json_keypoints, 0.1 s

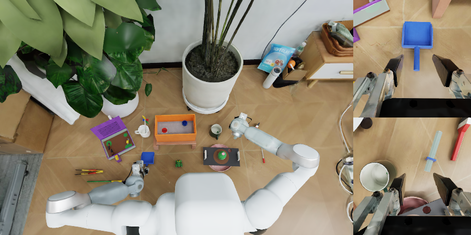R 526 -358 192, 30 -18 -94, -47 -88 2, 46. L 304 302 153, 49 0 -87, -2 -100 -1, 47. Camera 44 59 1506, 41 0 -91, -5 -100 -2
{"right": {"points": [490.5, -336.3, 304.5, 541.6, -328.9, 191.3, 510.5, -386.7, 192.6]}, "left": {"points": [244.7, 302.3, 257.9, 303.1, 268.3, 153.1, 304.6, 335.8, 153.8]}}

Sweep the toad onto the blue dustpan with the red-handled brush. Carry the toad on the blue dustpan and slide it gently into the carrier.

{"right": {"points": [490.5, -361.3, 289.8, 543.1, -356.0, 177.1, 509.2, -412.7, 178.0]}, "left": {"points": [224.0, 306.0, 234.0, 282.5, 269.2, 130.1, 285.8, 337.4, 130.2]}}
